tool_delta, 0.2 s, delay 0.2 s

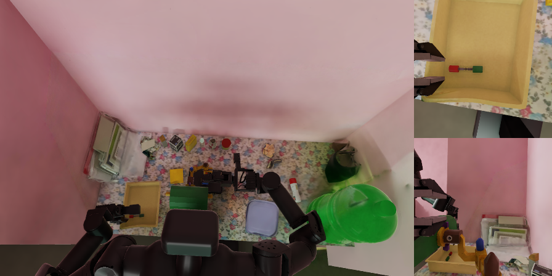R -5 1092 275, -100 1 5, 1 100 2, 31. L -419 1323 134, 9 100 1, 11 0 -99, 26. Camera 1399, 0 92 40, 100 -1 0

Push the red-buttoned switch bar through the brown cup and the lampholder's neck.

R500500500500500500501 L500500527500500501499
